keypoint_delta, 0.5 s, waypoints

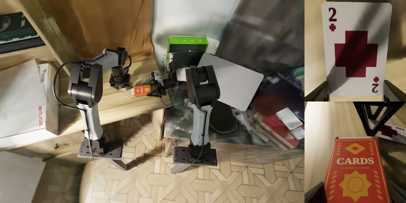R -12 801 486, -91 41 -10, -10 4 99, 62. L -159 815 506, 3 100 -6, 100 -4 -7, 55. Camera 848, 1 89 46, 100 -1 0

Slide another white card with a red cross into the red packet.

R501501500496499522500497478 L473471469510495502538501562
